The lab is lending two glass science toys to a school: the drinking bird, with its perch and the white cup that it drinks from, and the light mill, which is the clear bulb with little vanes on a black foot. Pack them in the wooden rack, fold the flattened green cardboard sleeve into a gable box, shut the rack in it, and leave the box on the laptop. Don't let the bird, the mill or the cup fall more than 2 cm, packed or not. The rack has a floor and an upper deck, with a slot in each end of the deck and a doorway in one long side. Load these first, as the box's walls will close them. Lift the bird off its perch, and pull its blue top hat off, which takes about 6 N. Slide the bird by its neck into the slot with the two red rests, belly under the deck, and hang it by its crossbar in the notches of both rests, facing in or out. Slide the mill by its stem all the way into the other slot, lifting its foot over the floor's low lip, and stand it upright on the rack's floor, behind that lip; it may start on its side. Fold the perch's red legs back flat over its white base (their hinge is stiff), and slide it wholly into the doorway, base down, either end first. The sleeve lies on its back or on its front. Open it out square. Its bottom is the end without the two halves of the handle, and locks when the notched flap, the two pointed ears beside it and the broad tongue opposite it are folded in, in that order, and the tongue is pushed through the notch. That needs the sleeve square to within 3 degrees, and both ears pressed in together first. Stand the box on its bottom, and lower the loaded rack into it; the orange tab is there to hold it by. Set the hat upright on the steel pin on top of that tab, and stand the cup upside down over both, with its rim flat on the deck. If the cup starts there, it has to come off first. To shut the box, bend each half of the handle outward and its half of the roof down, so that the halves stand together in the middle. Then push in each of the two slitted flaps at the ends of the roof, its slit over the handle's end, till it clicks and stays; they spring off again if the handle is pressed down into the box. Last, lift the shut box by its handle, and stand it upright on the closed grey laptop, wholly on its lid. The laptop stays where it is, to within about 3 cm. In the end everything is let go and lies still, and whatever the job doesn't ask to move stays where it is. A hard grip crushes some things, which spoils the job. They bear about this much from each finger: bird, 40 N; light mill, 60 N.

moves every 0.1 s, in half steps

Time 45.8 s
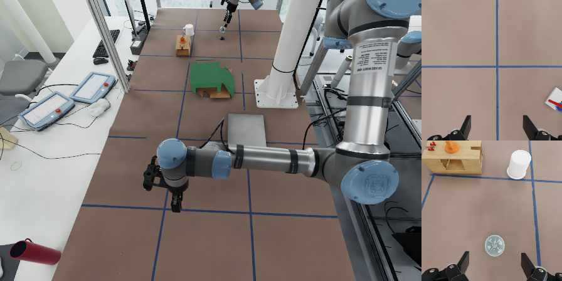C554 R525725698466594500500500600088 L470697327496600502506499600088

R466592499
R474568498
R484540498
R491520498
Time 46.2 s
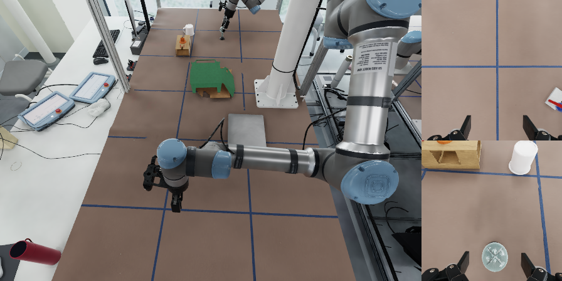C554 R521734698466594500500500600088 L470697327496600502506499600088

R496510499
R497504500
R498502499
hold
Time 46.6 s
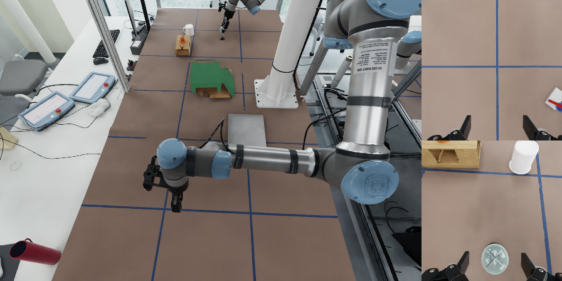C554 R521735698466594500500500600088 L470697327496600502506499600088

hold
hold
R500500500500500500460
R500498500500500500460
R500498500500500500460
